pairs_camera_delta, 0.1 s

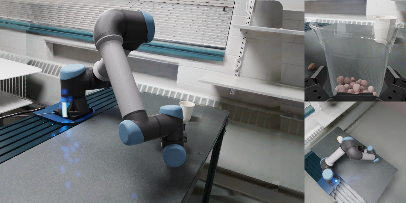R 73 132 1049, 1 -15 99, 99 10 1, 83. Camera 532, 9 -93 -35

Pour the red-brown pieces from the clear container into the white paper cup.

position x=+0 y=-2 z=+0 rotation rx=-0.3 ry=+0.0 rz=-0.1 grip=+1
